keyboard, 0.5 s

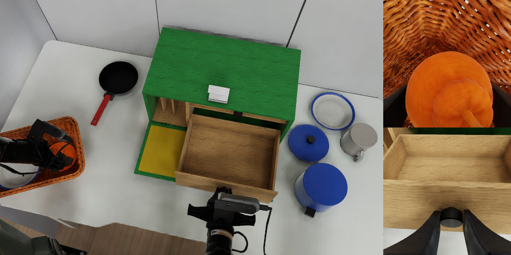R 82 873 220, 14 49 86, 99 1 -17, 24. L -389 939 349, 35 90 26, 85 -18 -50, 76. Camera 990, 0 91 42, 100 0 0

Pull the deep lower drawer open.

R> a1 s3 x8 L> r3 x6
